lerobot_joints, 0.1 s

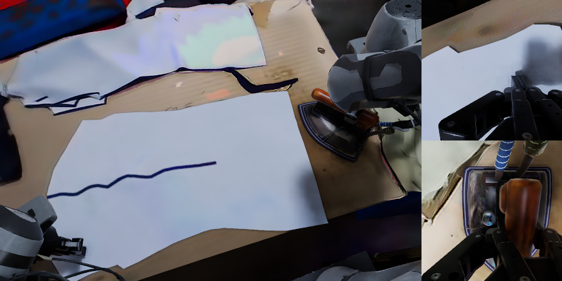R joints 3 5 -28 -147 -9 147 -53, 384 -453 92, -11 -8 -99, -59 81 0, 32. L joints -25 10 36 -158 -39 145 69, 305 290 19, -17 -31 -94, 30 89 -35, 0. Camera 135 23 857, 37 -13 -92, -34 -94 0
{"right_j1.pos": 2.5, "right_j2.pos": 4.8, "right_j3.pos": -28.1, "right_j4.pos": -146.7, "right_j5.pos": -9.2, "right_j6.pos": 146.6, "right_j7.pos": -52.7, "right_grip.pos": 36, "left_j1.pos": -24.7, "left_j2.pos": 10.0, "left_j3.pos": 35.8, "left_j4.pos": -157.7, "left_j5.pos": -39.4, "left_j6.pos": 145.2, "left_j7.pos": 68.7, "left_grip.pos": 0}

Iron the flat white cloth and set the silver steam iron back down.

{"right_j1.pos": 2.7, "right_j2.pos": 1.3, "right_j3.pos": -28.4, "right_j4.pos": -146.8, "right_j5.pos": -11.4, "right_j6.pos": 143.2, "right_j7.pos": -51.3, "right_grip.pos": 0, "left_j1.pos": -24.5, "left_j2.pos": 10.8, "left_j3.pos": 35.3, "left_j4.pos": -157.5, "left_j5.pos": -40.5, "left_j6.pos": 145.4, "left_j7.pos": 69.4, "left_grip.pos": 0}
